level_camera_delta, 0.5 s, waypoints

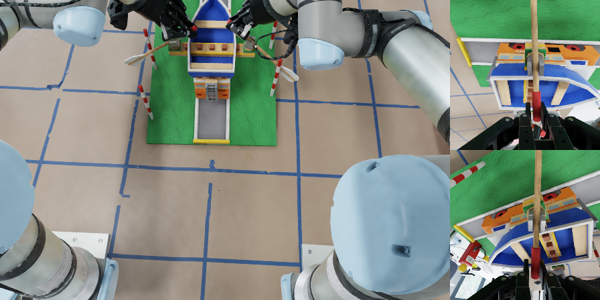R 27 634 601, -52 78 35, -40 13 -91, 18. L -73 637 581, 58 81 13, -2 -14 99, 18. Camera 900, 1 92 39, 100 -1 0

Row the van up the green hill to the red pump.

R500499506500505501501 L500500503500503500501
